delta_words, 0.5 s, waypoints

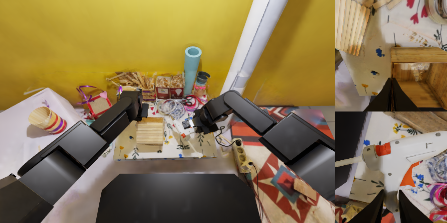R 118 603 259, -27 96 0, -33 -9 94, 23. L -141 621 318, 0 100 0, 100 0 -5, 4. Base. Camera 721, -1 87 50, 100 1 0

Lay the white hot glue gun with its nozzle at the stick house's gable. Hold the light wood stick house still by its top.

R left 7 down 33 near 19 ccw 9 tipright 1 close 23 L up 1 away 1 cw 1 close 4 B500500500
